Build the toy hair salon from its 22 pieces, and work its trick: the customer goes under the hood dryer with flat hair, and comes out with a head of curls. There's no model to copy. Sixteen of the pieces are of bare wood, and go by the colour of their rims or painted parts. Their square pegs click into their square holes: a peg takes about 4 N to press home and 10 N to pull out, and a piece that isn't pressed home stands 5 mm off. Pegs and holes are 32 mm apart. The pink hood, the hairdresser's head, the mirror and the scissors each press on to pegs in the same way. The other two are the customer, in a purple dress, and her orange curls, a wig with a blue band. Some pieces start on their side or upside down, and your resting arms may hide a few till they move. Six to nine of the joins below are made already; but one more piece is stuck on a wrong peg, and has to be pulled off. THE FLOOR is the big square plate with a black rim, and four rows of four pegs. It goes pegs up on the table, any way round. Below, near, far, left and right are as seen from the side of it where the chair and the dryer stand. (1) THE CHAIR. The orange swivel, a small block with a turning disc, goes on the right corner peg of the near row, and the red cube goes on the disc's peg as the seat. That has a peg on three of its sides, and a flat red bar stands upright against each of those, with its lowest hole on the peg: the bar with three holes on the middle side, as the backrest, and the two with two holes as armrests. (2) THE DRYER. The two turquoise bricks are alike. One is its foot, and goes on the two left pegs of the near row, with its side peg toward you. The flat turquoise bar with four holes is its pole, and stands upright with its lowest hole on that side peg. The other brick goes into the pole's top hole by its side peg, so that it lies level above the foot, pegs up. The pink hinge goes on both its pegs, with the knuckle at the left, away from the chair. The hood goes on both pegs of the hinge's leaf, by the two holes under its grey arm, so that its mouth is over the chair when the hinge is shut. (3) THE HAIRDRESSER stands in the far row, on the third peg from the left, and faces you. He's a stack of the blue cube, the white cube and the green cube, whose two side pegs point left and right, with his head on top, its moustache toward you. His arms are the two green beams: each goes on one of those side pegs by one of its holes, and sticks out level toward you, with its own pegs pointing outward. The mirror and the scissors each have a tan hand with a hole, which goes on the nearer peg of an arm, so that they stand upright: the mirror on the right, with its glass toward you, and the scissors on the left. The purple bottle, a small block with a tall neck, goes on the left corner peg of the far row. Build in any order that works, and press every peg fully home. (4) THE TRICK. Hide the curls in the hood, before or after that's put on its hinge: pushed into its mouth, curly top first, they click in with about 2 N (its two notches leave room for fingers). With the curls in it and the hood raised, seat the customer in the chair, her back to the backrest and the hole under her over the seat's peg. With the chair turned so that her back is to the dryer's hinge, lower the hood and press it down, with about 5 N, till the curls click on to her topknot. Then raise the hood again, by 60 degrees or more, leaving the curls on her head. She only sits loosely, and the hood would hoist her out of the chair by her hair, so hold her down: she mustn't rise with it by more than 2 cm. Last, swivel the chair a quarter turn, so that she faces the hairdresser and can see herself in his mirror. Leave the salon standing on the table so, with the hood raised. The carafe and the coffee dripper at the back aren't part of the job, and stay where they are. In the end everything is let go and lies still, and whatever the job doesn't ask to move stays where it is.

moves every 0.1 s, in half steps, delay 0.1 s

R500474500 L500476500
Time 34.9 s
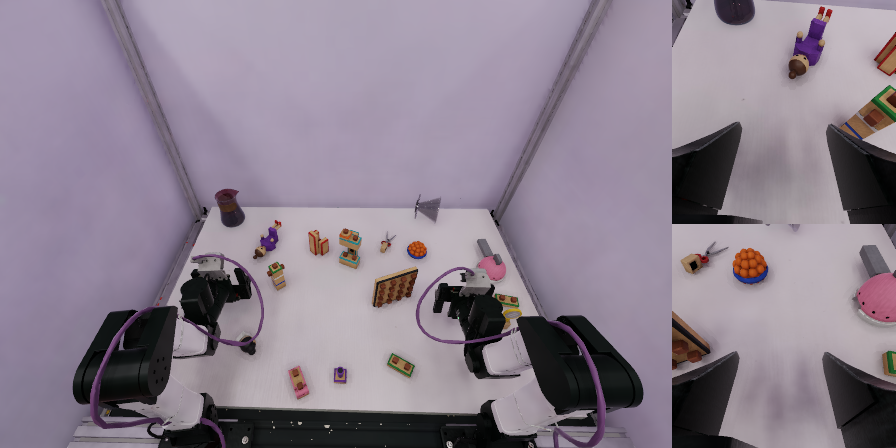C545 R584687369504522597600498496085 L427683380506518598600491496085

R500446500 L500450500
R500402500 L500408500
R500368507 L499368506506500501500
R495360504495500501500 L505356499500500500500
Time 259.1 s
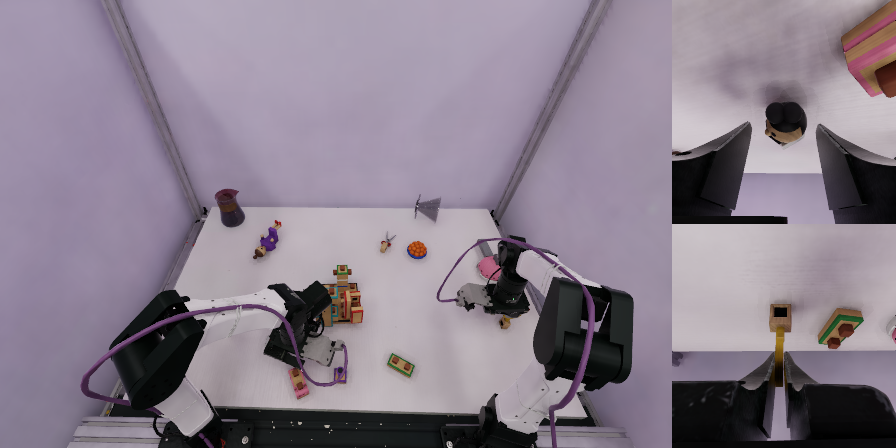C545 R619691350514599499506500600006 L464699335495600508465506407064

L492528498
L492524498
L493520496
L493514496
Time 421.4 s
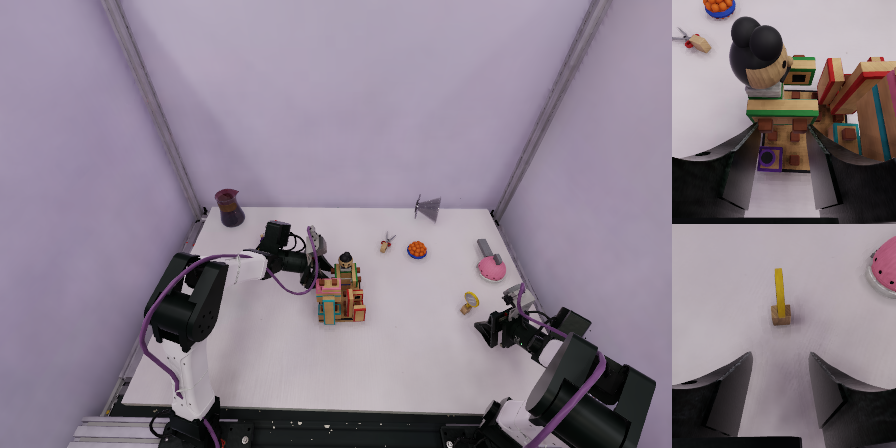C545 R601693350463542583591501541056 L500681377595530505505500400045

R486512529509496501500 L492534502491494508490
R484504523508496502500 L492536502491494508490
R489500515 L493536500491494508490
R493500508 L493536500491494508490
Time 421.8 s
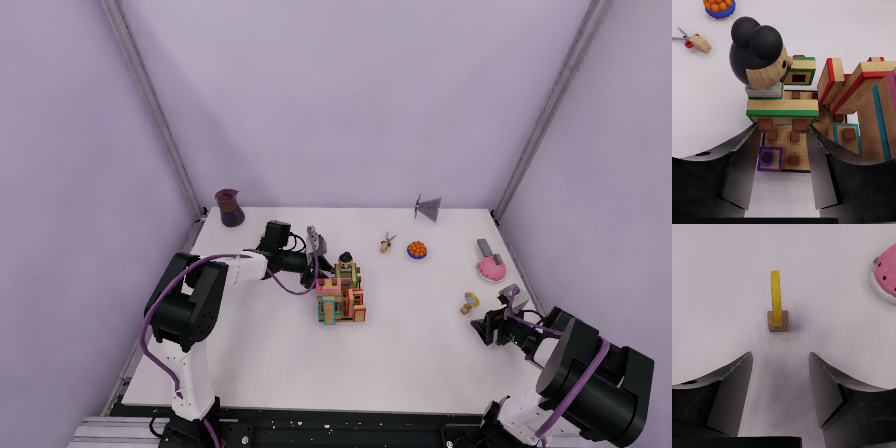C545 R601695353462539584591498542056 L500681377595530505505500400045

R492502502 L493534500491494508490
R490506501 L492536502491494508490
R488508497 L492536502491494508490
R488508497497498505500 L492534502491494508490
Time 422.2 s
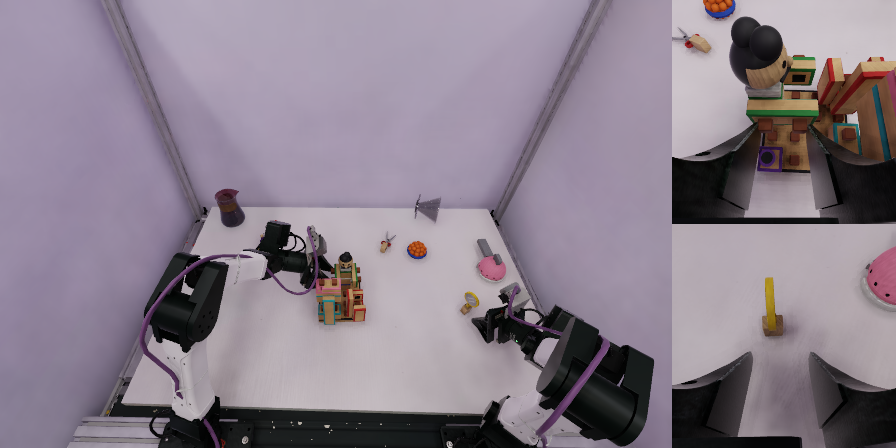C545 R602694354463538585591497542056 L500681377595530505505500400045

R488508497497498505500 L493534500492494509490
R488508497497496505500 L492534502492494509490
R488508497497496505500 L492534502491494508490
R488508497497496505500 L493534500491494508490
R488506497497496505500 L492536502491494508490
R488506497 L493536500491494508490
R488504497 L492534502491494508490
R488504497 L492534502492494509490
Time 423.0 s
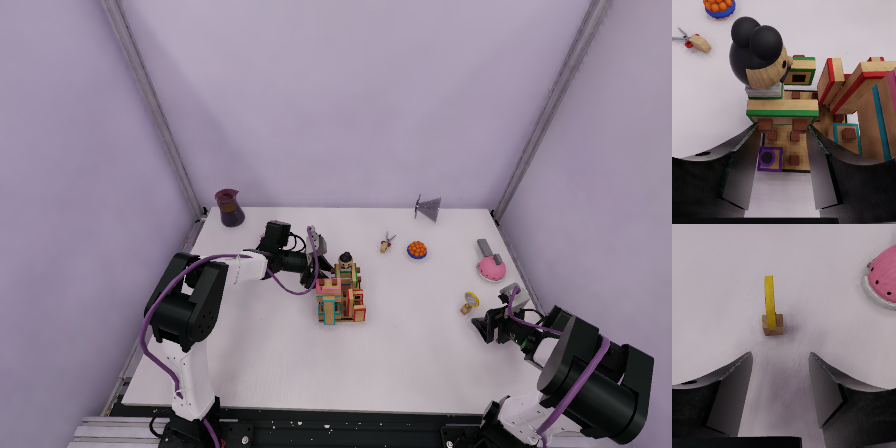C545 R602695354463538585591497541056 L500681377595530505505500400045

R488504497 L493536500491494508490
R488504497 L492534502491494508490
R488504497 L492534502491494508490
R488504497 L492534502491494508490
R488504497 L492534502491494508490
R490504497 L492534502491494508490
R495502497 L493534500491494508490
R495502497 L493536500491494508490
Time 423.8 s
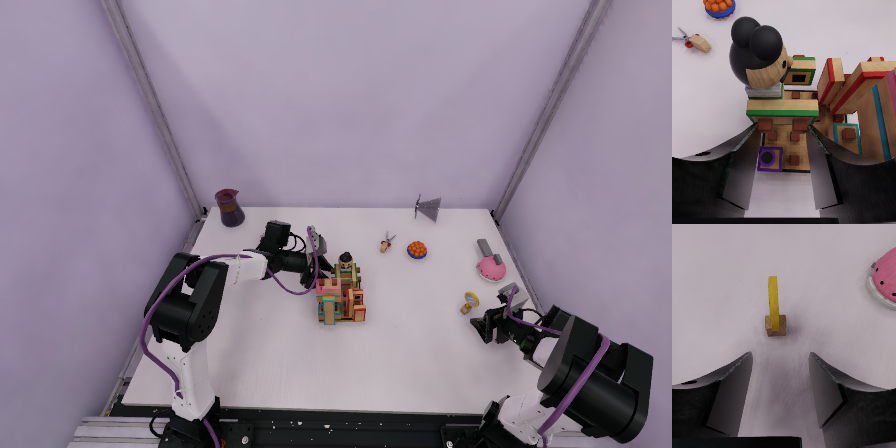C545 R601695354462538584591498542056 L500681377595530505505500400045

R495502497 L493536500491494508490
R497500498 L492534502491494508490
R497500498 L492534502492494509490
R497500498499500502488 L492534502491494508490
R498500499500500500488 L492534502491494508490
R486506513501492503491 L493534500491494508490
R478512522501486503500 L492536502491494508490
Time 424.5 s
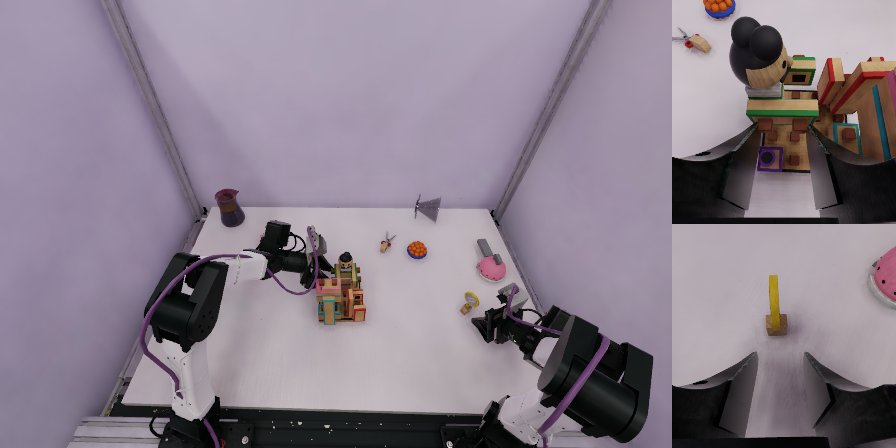C545 R600695354461538584591499543045 L500681377595530505505500400045

R478510526502486501500 L492536502491494508490
R489500535506490497500 L493534500491494508490
R502488540511496493500 L493534500491494508490
R504488541510498494500 L492534502492494509490
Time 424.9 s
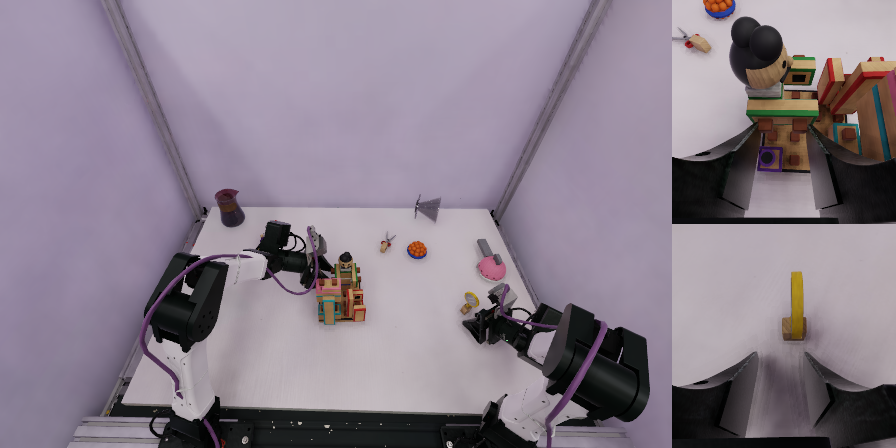C545 R595700355454540579587504549045 L500681377595530505505500400045

R509492537510502494500 L492536502491494508490
R513488533508502493500 L492534502491494508490
R513488533508504493500 L493534500491494508490
R513490533508504493500 L492534502492494509490
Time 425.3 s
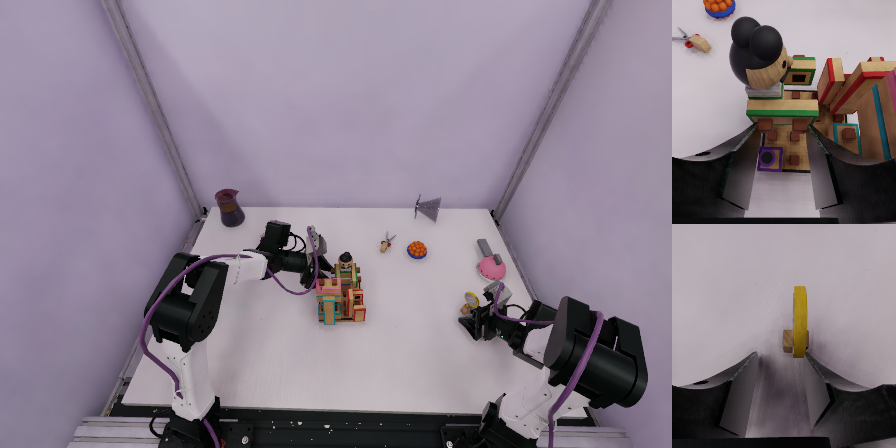C545 R594701358453539579586503550045 L500681377595530505505500400045

R511492534508504493500 L492536502491494508490
R513494530507504495500 L492536502491494508490
R515490527507504495500 L493534500491494508490
R516490521505506496500 L492534502491494508490
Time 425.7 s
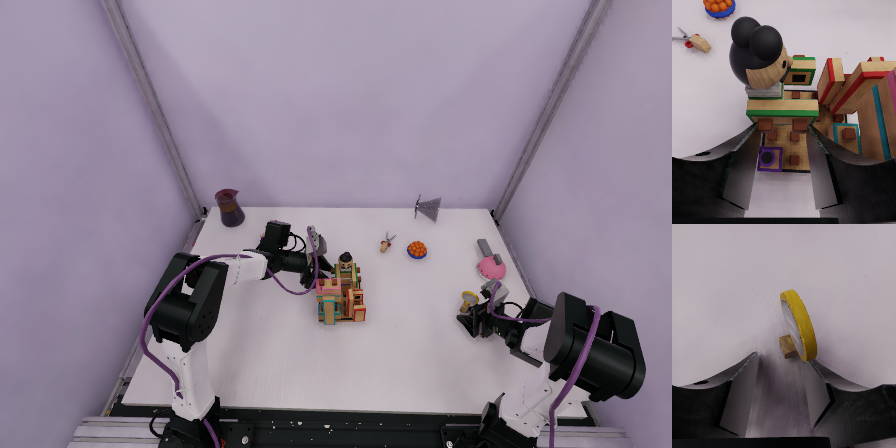C545 R593701360453539579586502551045 L500681377595530505505500400045

R515490518505504496500 L492534502491494508490
R513490517505504496500 L492536502491494508490
R514490515505504496500 L493534500491494508490
R514490515505504496500 L492534502492494509490
R514490515505504496500 L492534502491494508490
R514490515505504496500 L492534502491494508490
R514490515505504496500 L493534500491494508490
R513490514505504496500 L493534500491494508490
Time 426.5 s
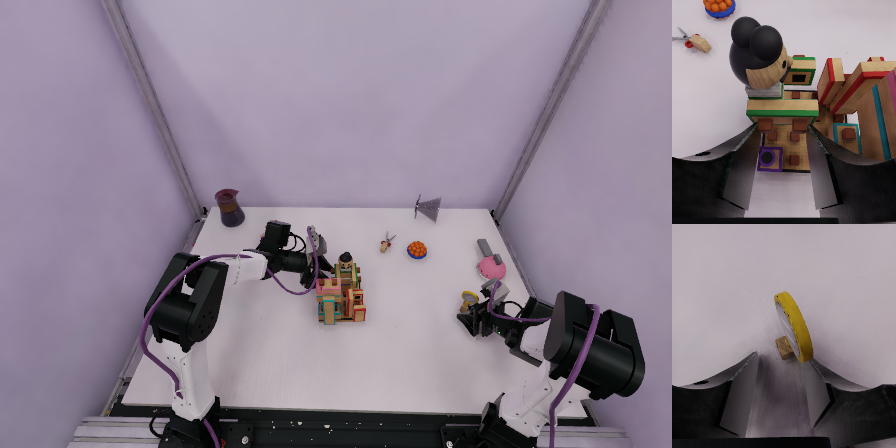C545 R594701361453539580587502550045 L500681377595530505505500400045

R509492512505502496500 L492536502491494508490
R506496506 L492534502492494509490
R502496504 L492534502492494509490
R501498503 L493534500491494508490
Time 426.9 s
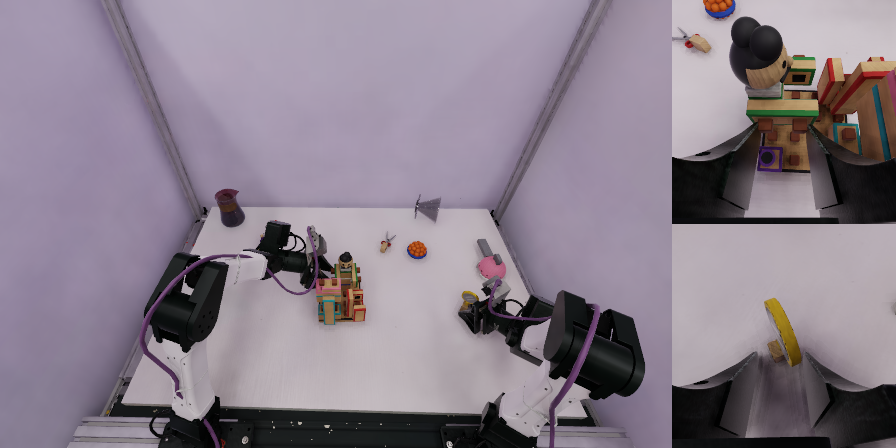C545 R595700362455538581587500549045 L500681377595530505505500400045

R501496503 L493534500491494508490
R501496503 L492534502492494509490
L492536502491494508490
L493534500491494508490
L492534502491494508490
L492534502491494508490
L492534502491494508490
L493534500492494509490
L492536502491494508490
R502496501500500500524 L492536502491494508490
R500494500500500500524 L492534502491494508490
R492502491496492502517 L492534502492494509490
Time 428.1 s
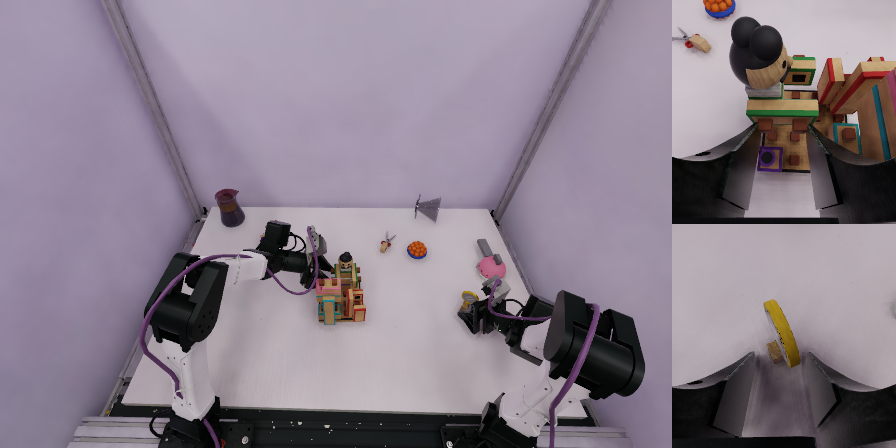C545 R595700362455538581587499549059 L500681377595530505505500400045

R483510481494486503500 L493534500491494508490
R483510481494486503500 L493534500491494508490
R484504479495484504500 L493534500491494508490
R485496482497482505500 L493536500491494508490
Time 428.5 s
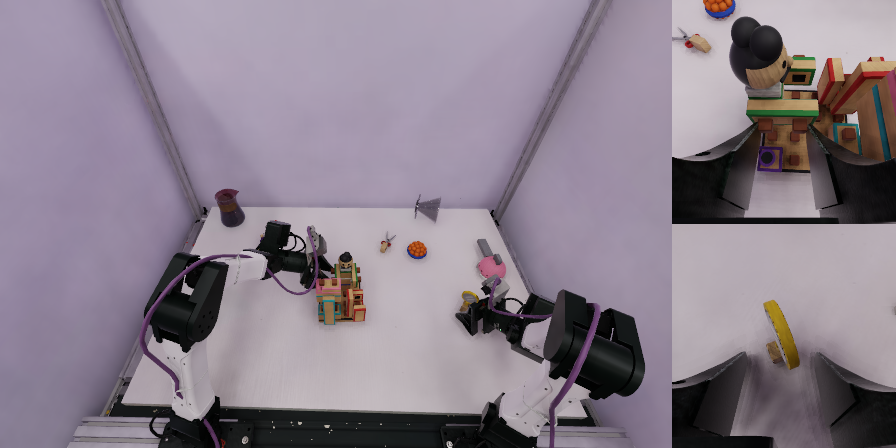C545 R595701362453539579586500551068 L500681377595530505505500400045

R488490484498478503500 L492536502491494508490
R489488487500476504500 L492534502491494508490
R488490484500476504500 L493536500491494508490
R488494481499476506500 L493534500491494508490
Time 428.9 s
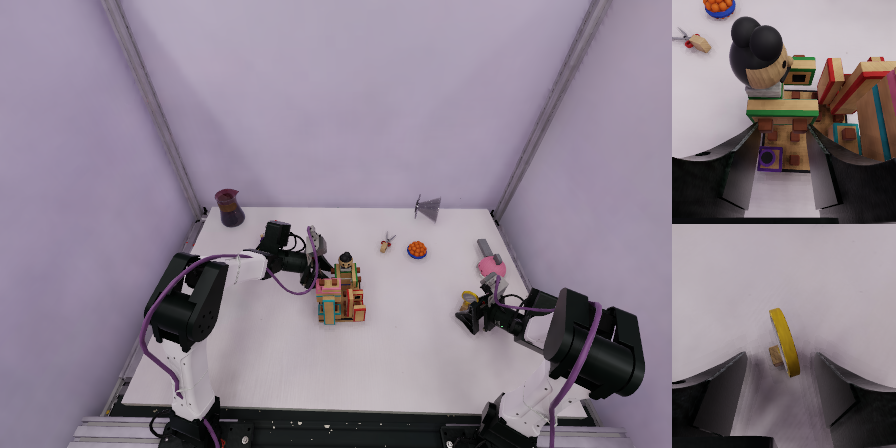C545 R594699363447540575581498558068 L500681377595530505505500400045

R487498479499476506500 L492534502491494508490
R485502478498476508500 L492534502491494508490
R483508477497476510500 L492534502492494509490
R483512477494476510500 L493534500491494508490
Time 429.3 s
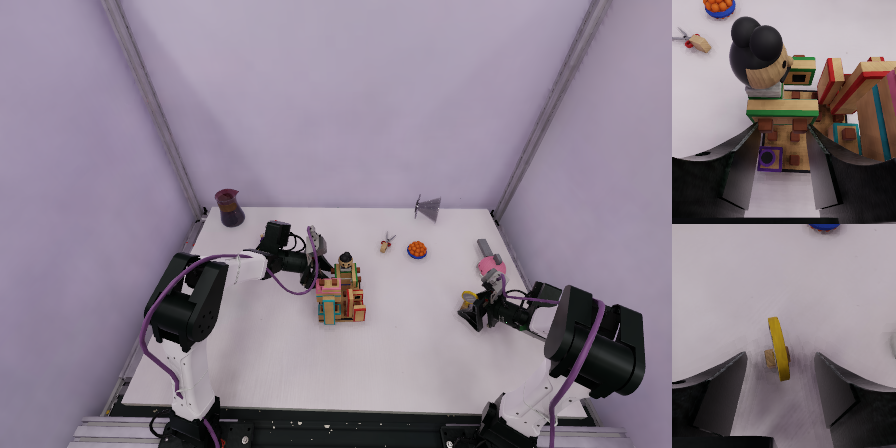C545 R595697364441540570575495566068 L500681377595530505505500400045

R486510480496478511492 L493534500491494508490
R487508486496480511492 L492534502491494508490
R487506483497486512494 L492534502492494509490
R488504484496490514491 L493534500491494508490
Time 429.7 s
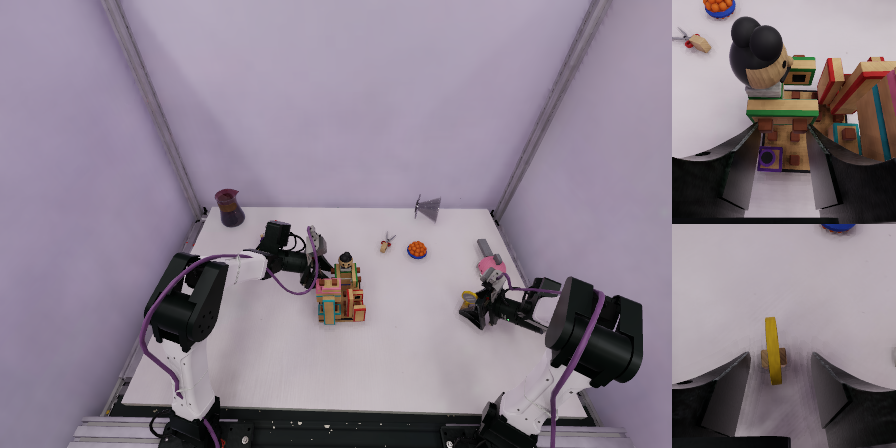C545 R595698365435541564569495573061 L500681377595530505505500400045

R490502485496492514492 L493534500491494508490
R491500488496494514494 L493534500491494508490
R492500486497496512500 L492534502492494509490
R489500482496498514500 L492534502491494508490
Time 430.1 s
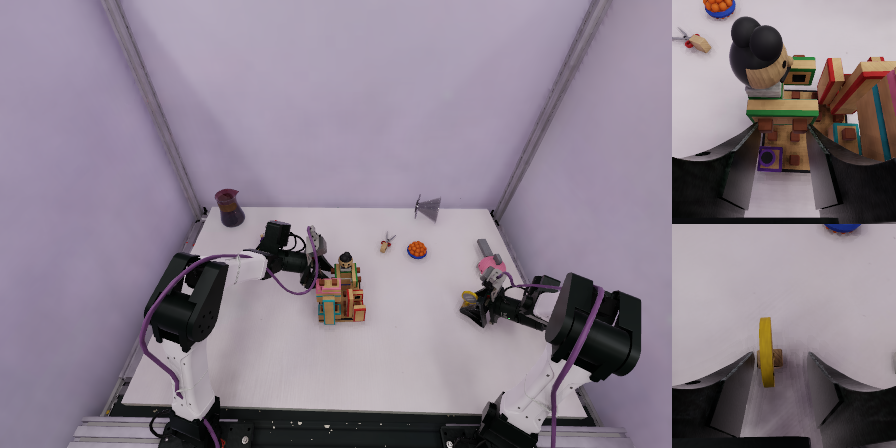C545 R595699366433541562566495575053 L500681377595530505505500400045

R489500480496498514500 L493534500491494508490
R488500481496498514500 L493534500491494508490
R489500482496498514500 L492534502491494508490
R489500482496498514500 L493534500491494508490
R489500482496498514500 L492534502491494508490
R489500482496498514500 L493534500491494508490
R489500482496498514500 L493534500492494509490
R489500482496498514500 L493536500491494508490
R489500482496498514500 L493534500491494508490
R491500483497498512500 L493534500491494508490
R491500483496498514500 L492534502491494508490
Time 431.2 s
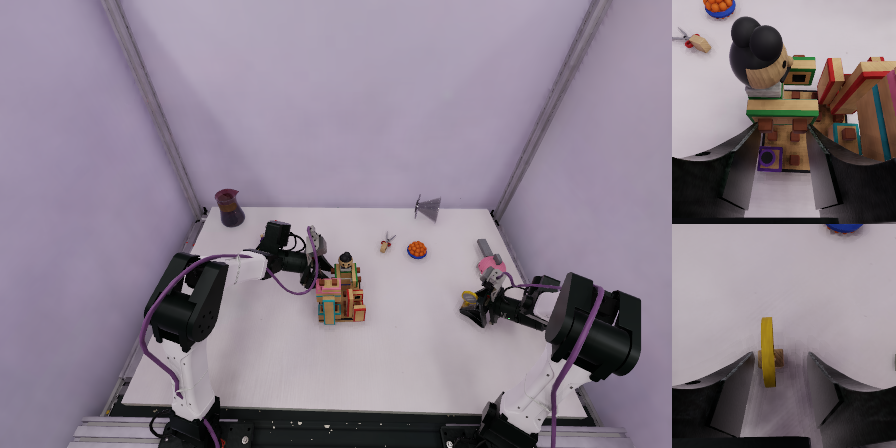C545 R595699365433541562566495575053 L500681377595530505505500400045

R492500486497500512500 L492534502491494508490
R491498488497500510500 L493534500492494509490
R493498489498500508500 L493534500491494508490
R493498489498500508500 L492534502491494508490
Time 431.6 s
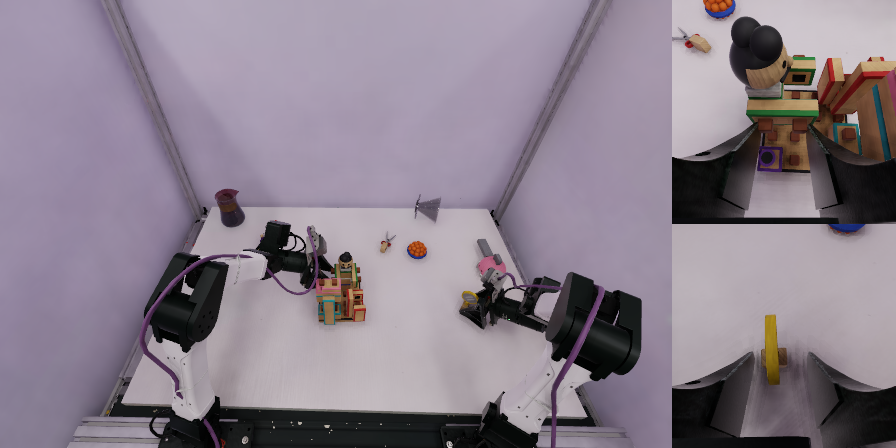C545 R595699365432540561566496575053 L500681377595530505505500400045

R493498489498500508500 L492534502491494508490
R493498489498500508500 L493534500491494508490
R493498489498500508500 L493534500491494508490
R493498489498500508500 L492534502491494508490
R493498489498500508500 L493534500491494508490
R494500490498500508500 L493534500491494508490
R494502490 L493534500491494508490
R495502493 L493534500491494508490
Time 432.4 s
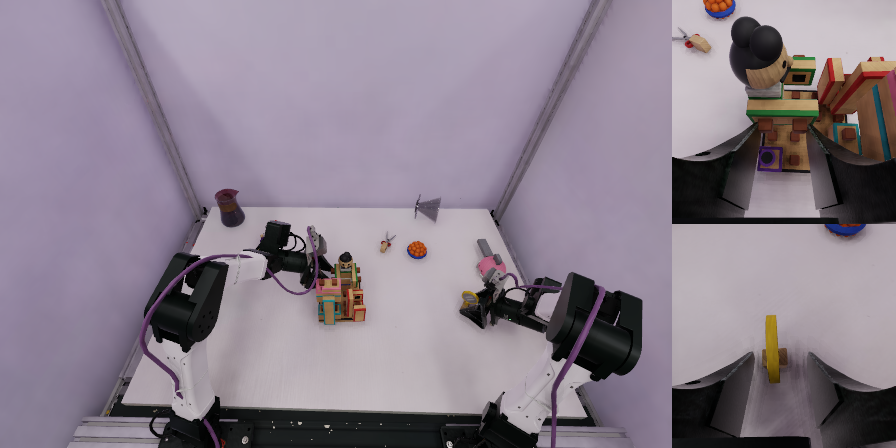C545 R594698365431539562566497575053 L500681377595530505505500400045

R495504493 L492534502492494509490
R495504493 L492534502491494508490
R497508494499498502488 L492534502491494508490
R498514492499498502488 L493534500491494508490
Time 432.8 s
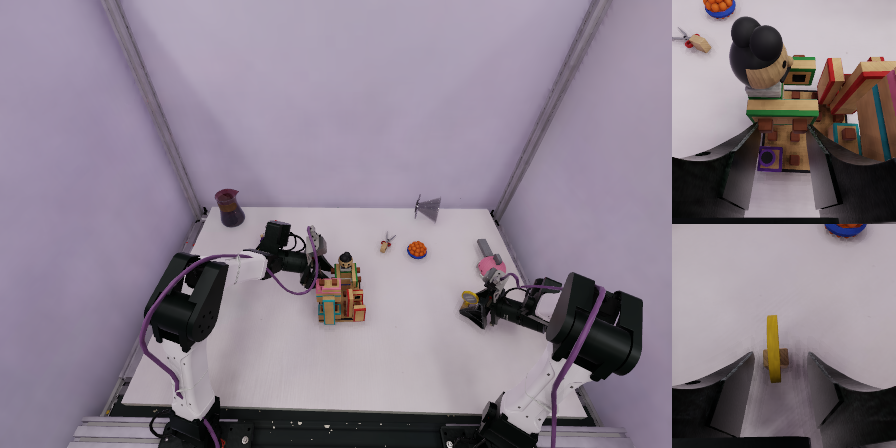C545 R594698364431538562566498575051 L500681377595530505505500400045

R498512492499498502491 L493534500491494508490
R500512493 L493534500491494508490
R499506495 L492534502491494508490
R499506495 L492534502491494508490
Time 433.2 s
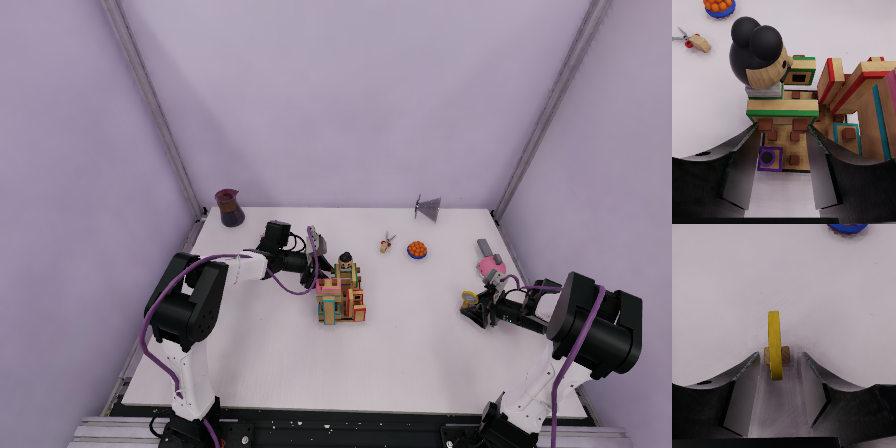C545 R594699364431538561566498575041 L500681377595530505505500400045

R498506496 L492534502491494508490
R498506496 L493534500491494508490
R498506496 L493534500491494508490
R498506496 L493534500491494508490
R498506496 L492534502491494508490
R498504496 L492534502491494508490
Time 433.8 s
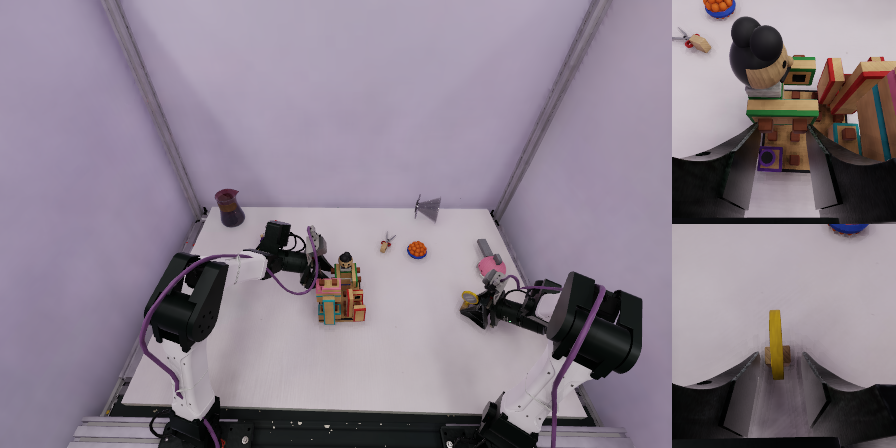C545 R594699364430538561565498576041 L500681377595530505506500400045

L493534500491494508490
L493534500491494508490
L493534500491494508490
R499500497500500500460 L493534500491494508490
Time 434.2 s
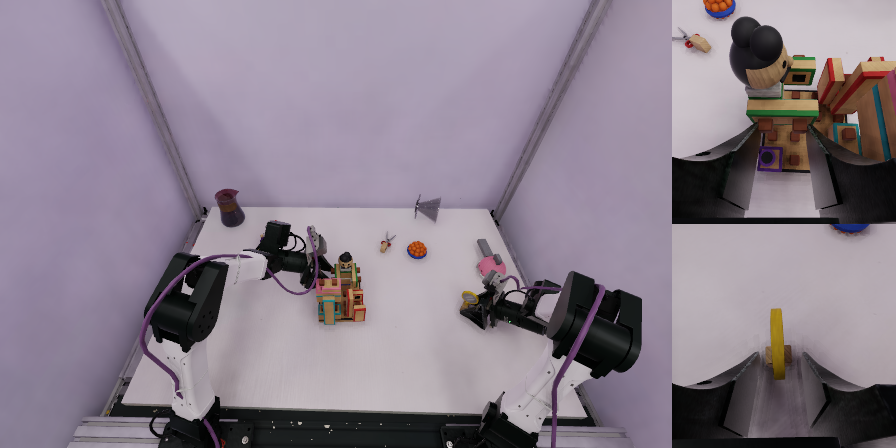C545 R594700364430538561565498576041 L500681377595530505506500400045

R499500497500500500460 L493534500491494508490
R499500497500500500474 L492534502491494508490
R498500499500500500477 L493534500491494508490
R498500499500500500477 L493534500492494509490
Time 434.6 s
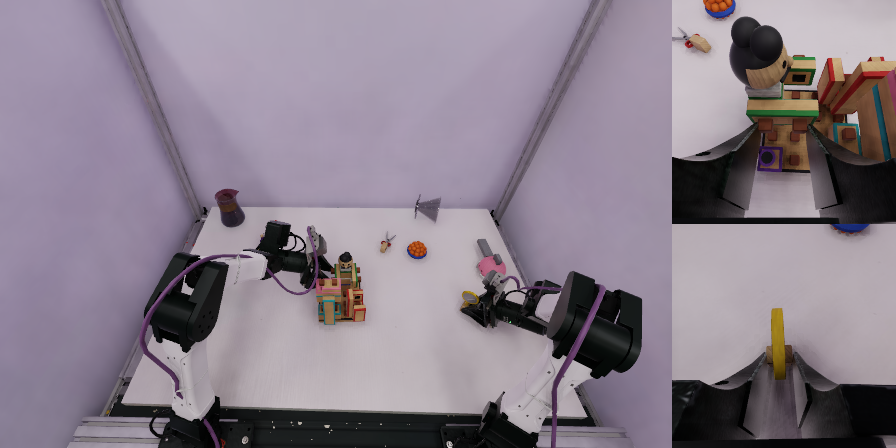C545 R594700363430538561565498576024 L500681377595530505506500400045

R498500499500500500477 L493534500491494508490
L492534502491494508490
L492534502491494508490
L492534502491494508490
L493534500491494508490
L492534502491494508490
L493534500491494508490
L493534500491494508490
L493534500492494509490
R500486500 L493536500491494508490
R500472500 L493536500491494508490
R483452502501494498490 L492534502491494508490
R467434509505490496490 L492534502491494508490
R444436516508482493490 L493534500491494508490
R424446523509476492490 L493534500491494508490
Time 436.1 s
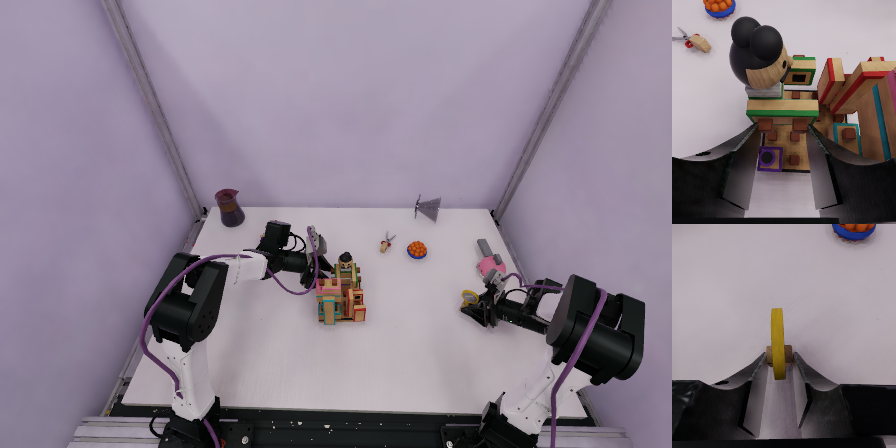C545 R592695362429537559564499577024 L500681377595530505506500400045

R413460524508474493490 L493534500491494508490
R414468525507476492490 L493534500491494508490
R418468527509478492490 L493534500492494509490
R419468529512480491490 L492534502491494508490
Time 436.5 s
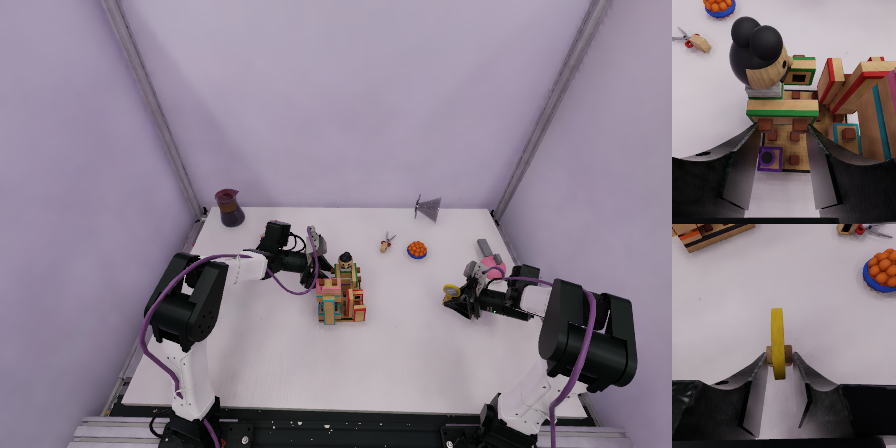C545 R577690364420536548551497586024 L500681377595530505506500400045

R447474527510488490490 L493534500491494508490
R448474530509488492490 L493534500491494508490
R444474533508486491490 L493534500491494508490
R426470536508480491490 L492534502491494508490
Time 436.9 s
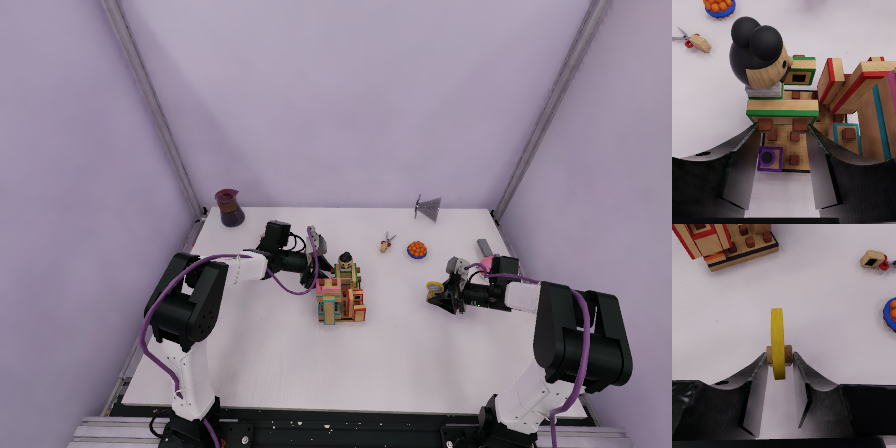C545 R565688365415535540541496591024 L500681377595530505506500400045

R416466542507476492490 L493534500492494509490
R418470543500478493490 L493534500492494509490
R431482536494482494490 L493534500491494508490
R428488528491482492490 L493534500491494508490
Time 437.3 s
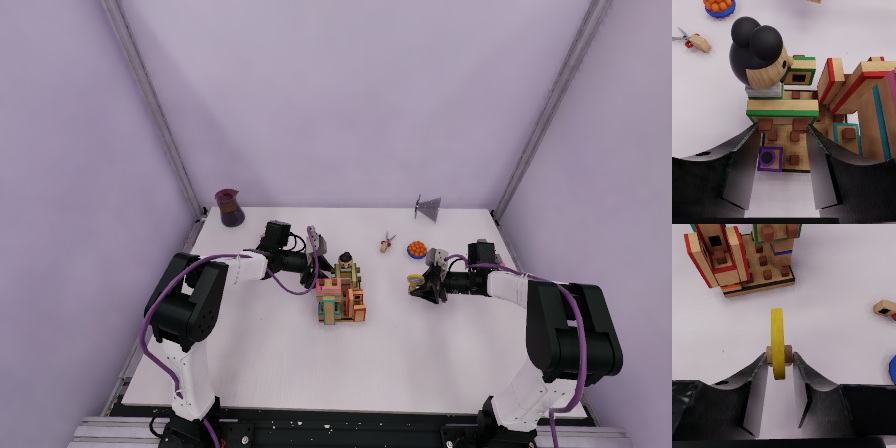C545 R552683368410535527526492596024 L500681377595530505506500400045

R424490523489480491490 L493534500491494508490
R440492521491484492490 L492534502492494509490
R440492521493484492490 L493534500491494508490
R444494516493486492490 L493534500491494508490
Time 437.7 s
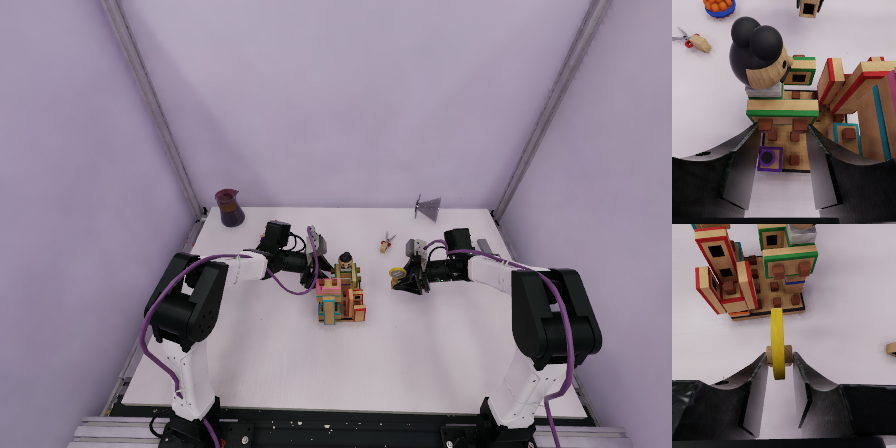C545 R540680371408536515514496599024 L500681377595530505506500400045

R455496518498488492490 L493534500491494508490
R453496517500488493490 L493534500491494508490
R462498515500492493490 L493534500491494508490
R462498518502492492490 L492534502492494509490
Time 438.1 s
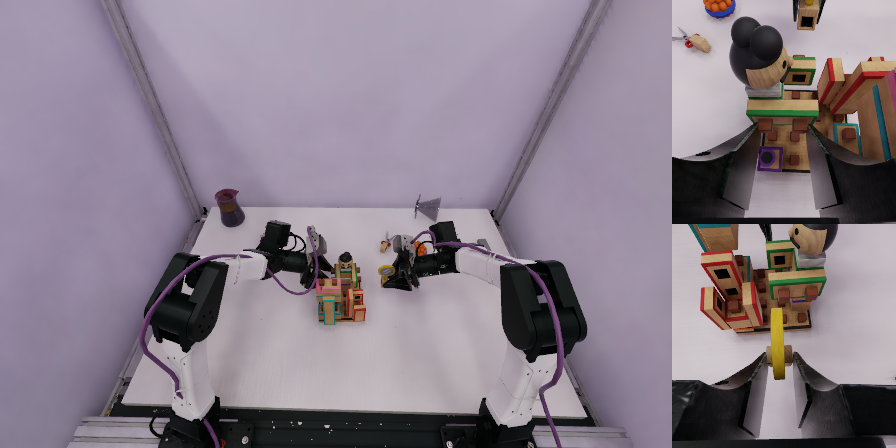C545 R533679371407537507507499600024 L500681377595530505506500400045

R463498516502494492490 L493534500491494508490
R469498514504498493490 L493534500491494508490
R473500515504500493490 L492534502491494508490
R477500517504502493490 L493534500491494508490
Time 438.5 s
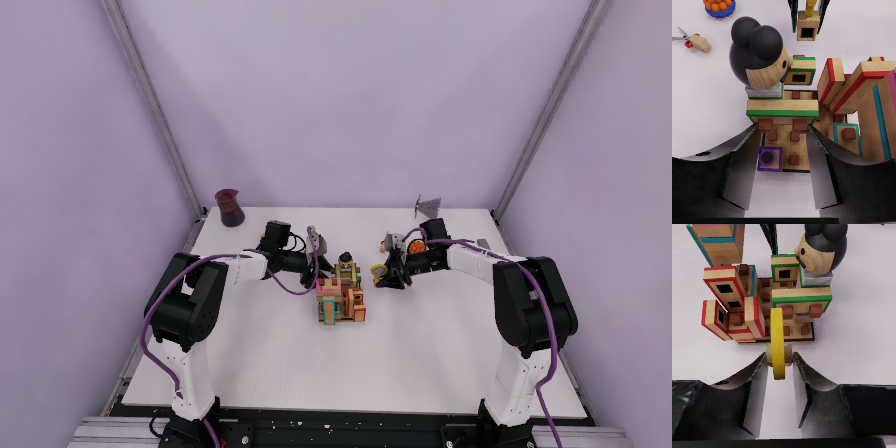C545 R528679371407537502502500600024 L500681377595530505506500400045

R482500520506504494490 L493534500491494508490
R480500523507504495490 L493534500492494509490
R479500525507504495490 L493534500491494508490
R478500522507504495490 L493534500491494508490
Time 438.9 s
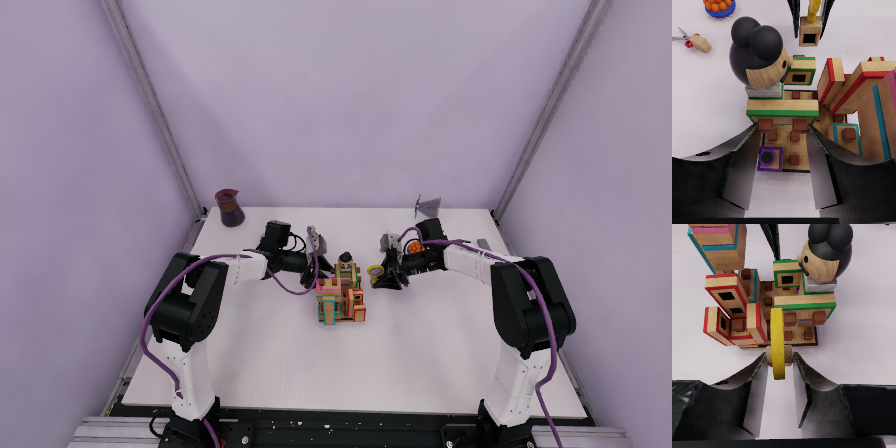C545 R526679371407537502502501600024 L500681377595530505506500400045

R482502520507504495490 L492534502491494508490
R488502521507504495490 L493534500491494508490
R493504519506504494490 L493534500491494508490
R494504518506504494490 L493534500491494508490
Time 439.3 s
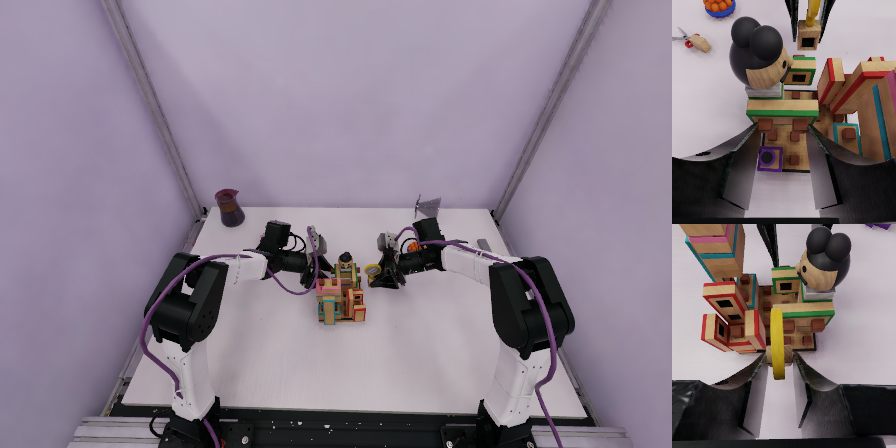C545 R524679371407537502502501600024 L500681377595530505506500400045

R494504518506504494490 L493534500491494508490
R494504518506504494490 L493534500491494508490
R494504518506504494490 L493534500491494508490
R493504517506502494490 L493534500491494508490
R493502517506502497490 L492534502492494509490
R494502515506502497490 L493534500491494508490
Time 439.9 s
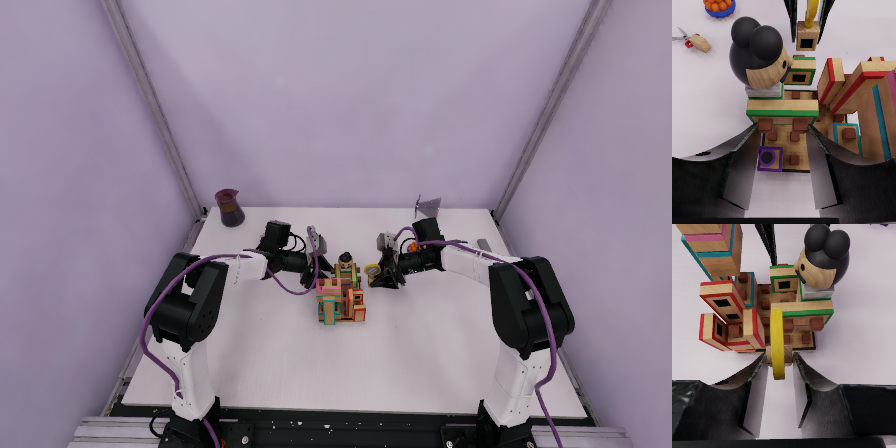C545 R524679372408538502503501600024 L500681377595530505506500400045

R494500515506502497490 L493534500491494508490
R494500515506502497490 L493534500491494508490
R495500513506502497490 L493534500491494508490
R495500513506502497490 L492534502492494509490
R495500513 L492534502491494508490
R495500513 L493534500491494508490
R496500511 L493534500491494508490
R496500511 L492534502491494508490
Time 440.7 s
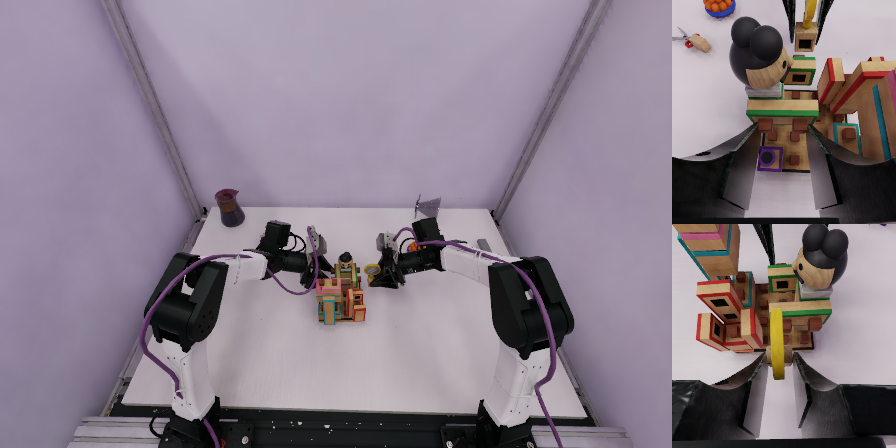C545 R524679372408539503503500600024 L500681377595530505506500400045

R494500510 L493534500491494508490
R494500510 L493534500491494508490
R494500510 L493534500492494509490
R496500511 L493534500491494508490
R496500511 L492534502491494508490
R496500511 L493534500491494508490
R497500510 L493534500492494509490
R497498510 L493534500491494508490
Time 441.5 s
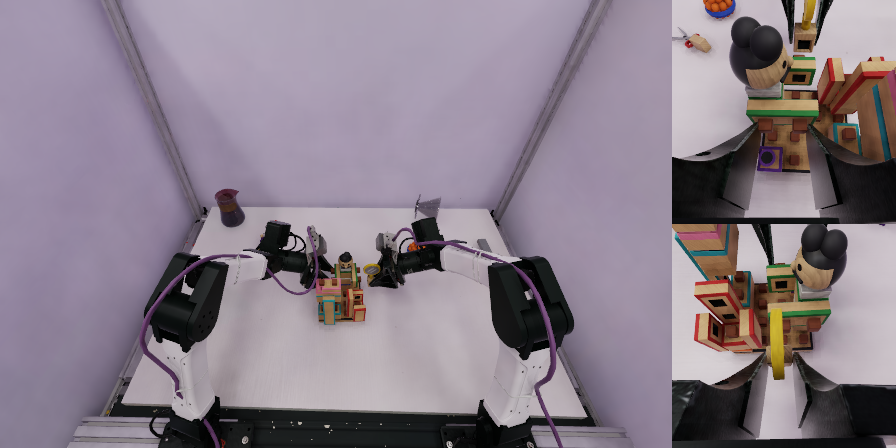C545 R524679372408539504503499600024 L500681377595530505506500400045

R492500509502496504490 L492534502491494508490
R487502511502494508490 L493534500491494508490
R482502511502494508490 L493534500491494508490
R478492510504494509490 L493534500491494508490
R476482509507494508490 L493534500491494508490
R474478508507494508490 L492534502492494509490
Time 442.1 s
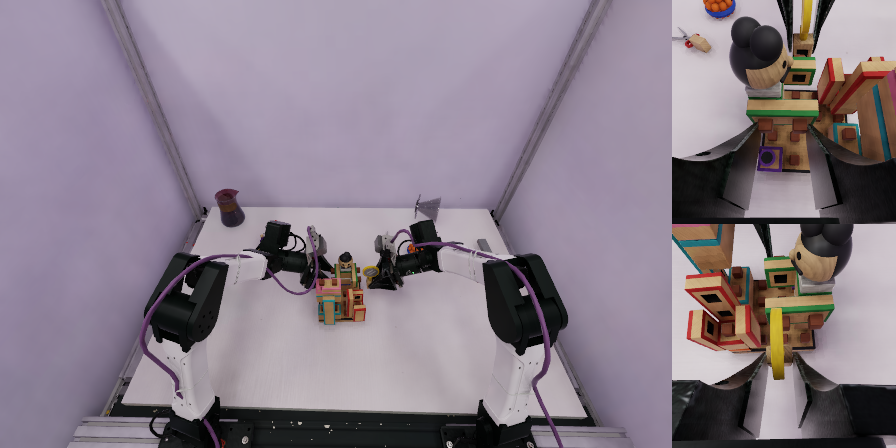C545 R523682373408539502503501600024 L500681377595530505506500400045

R479480509506496506490 L492534502491494508490
R483480509506496506490 L493534500491494508490
R487482511506498506490 L493534500491494508490
R490482510504498505490 L493534500491494508490
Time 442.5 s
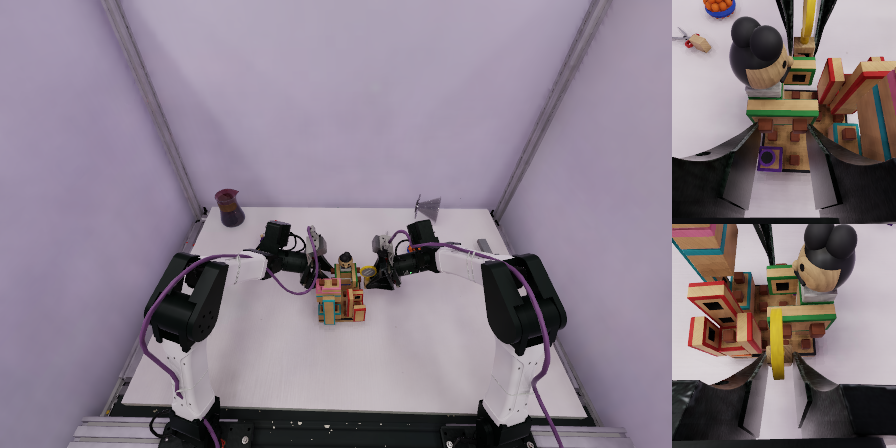C545 R522682372408538502502501600024 L500681377595530505506500400045

R490482510504498505490 L492534502491494508490
R491484508504498505490 L493534500491494508490
R491484508504498505490 L493534500491494508490
R491484508504496505490 L493534500492494509490
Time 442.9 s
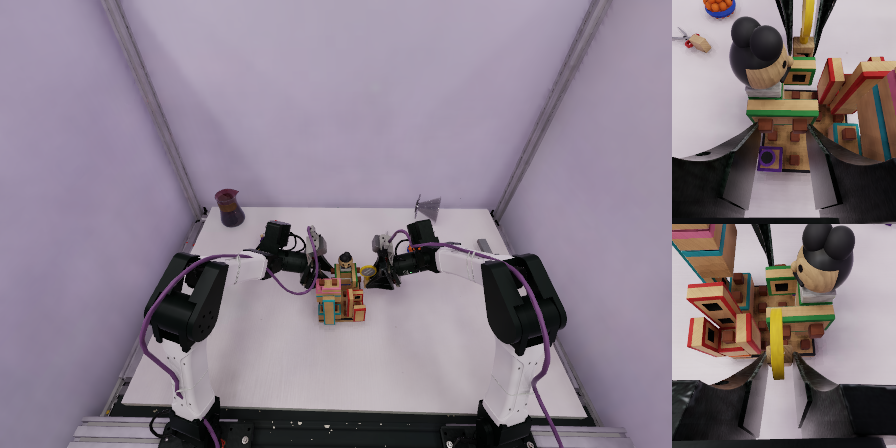C545 R521682372408538502502501600024 L500681377595530505506500400045

R491484508504496505490 L493534500492494509490
R491484508506496506490 L492534502491494508490
R491484508504496505490 L493534500491494508490
R492486507504496505490 L493534500491494508490
R492486507504496505490 L493534500491494508490
R492486507504496505490 L492534502491494508490
R492486507504496505490 L493534500491494508490
R492486507504496505490 L492534502491494508490
